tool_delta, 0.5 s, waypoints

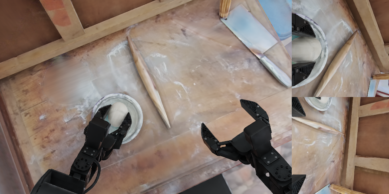R 186 891 175, -41 57 72, 86 -4 52, 108. L -80 1029 190, 33 60 73, 91 0 -40, 53. Camera 1090, 0 97 22, 100 0 0

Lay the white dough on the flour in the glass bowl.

L496501503500500500484
